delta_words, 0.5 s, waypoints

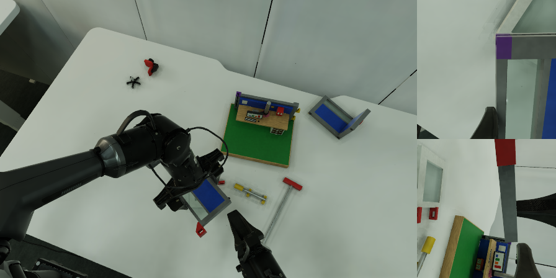R 51 549 60, -41 32 85, -17 -95 27, 33. L -25 594 131, 21 96 -16, 77 -6 63, 81. Camera 733, 0 92 40, 100 0 0

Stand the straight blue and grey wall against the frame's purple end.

R left 4 down 5 near 8 tipaway 4 ccw 3 tipright 5 open 1 L right 13 up 22 near 10 tipnear 3 ccw 8 tipright 1 close 41
